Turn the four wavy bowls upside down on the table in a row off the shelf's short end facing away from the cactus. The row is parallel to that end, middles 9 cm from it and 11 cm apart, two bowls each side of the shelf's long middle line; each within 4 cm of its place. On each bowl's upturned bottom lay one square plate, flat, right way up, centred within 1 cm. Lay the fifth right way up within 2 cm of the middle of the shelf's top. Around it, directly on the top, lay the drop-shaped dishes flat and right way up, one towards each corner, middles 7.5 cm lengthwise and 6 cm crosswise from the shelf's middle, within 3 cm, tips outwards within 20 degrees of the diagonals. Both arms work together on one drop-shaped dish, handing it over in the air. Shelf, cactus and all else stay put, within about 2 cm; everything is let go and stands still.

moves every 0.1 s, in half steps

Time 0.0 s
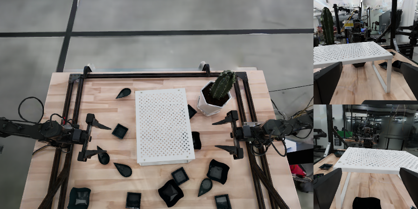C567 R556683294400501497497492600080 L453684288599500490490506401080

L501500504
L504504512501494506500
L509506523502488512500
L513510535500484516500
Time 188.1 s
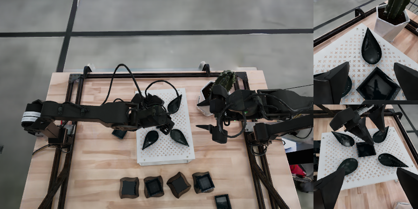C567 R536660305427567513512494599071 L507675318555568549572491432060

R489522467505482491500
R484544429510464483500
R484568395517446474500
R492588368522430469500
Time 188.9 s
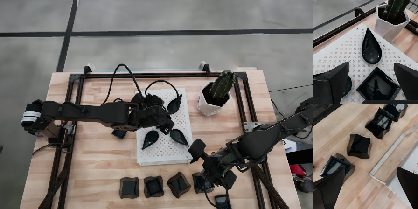C567 R542692258463591480424483563071 L507675318555568549572491432060

R600612359526404470500
R611602380522410473500
R612590406521420477500
R602572432518432481500
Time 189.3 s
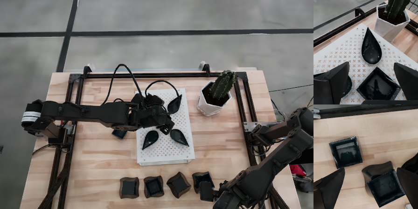C567 R564711236493598481400494506071 L507675318555568549572491432060

R579554455512448486500
R547532477507470491500
R519512491502488498500
R504502499
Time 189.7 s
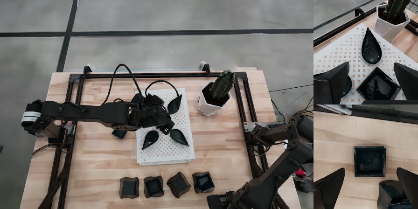C567 R572716232502599484401500487071 L507675318555568549572491432060

hold
hold
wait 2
R500514498500500500507
R498524498500500500507
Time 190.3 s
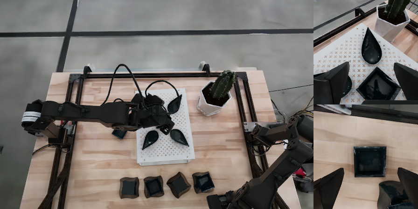C567 R572717232502599484401500487076 L507675318555568549573492432060

R498530498
R500528498
R500528498
R500530498
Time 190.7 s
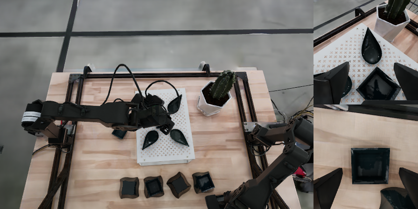C567 R572723232502599484401500487078 L507675318555568549573491432060

R500528498
R499526496
R500526498
R500516498502502500460
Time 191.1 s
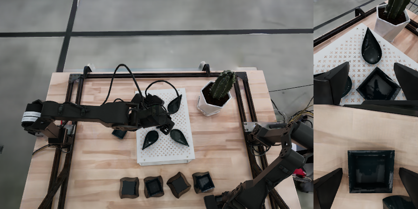C567 R572728231502599484401500487072 L507675318555568549573491432060

R500506500502502500460
R500500500500500500460
R500500500500500500460
R500500500500500500460
